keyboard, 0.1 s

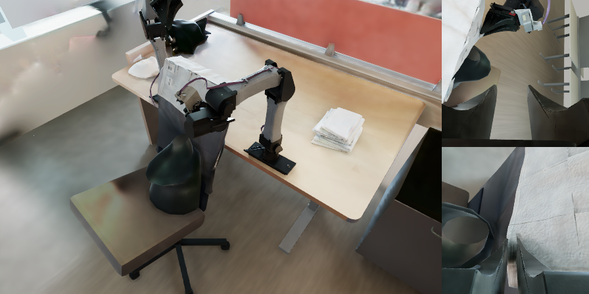R -100 686 796, -60 35 72, 63 -35 69, 9. L -191 446 1037, 52 31 -80, -28 -82 -50, 35. Camera 965, 0 73 69, 100 1 0

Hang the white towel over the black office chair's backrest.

R> d1 f1 w1 x9 L> w1
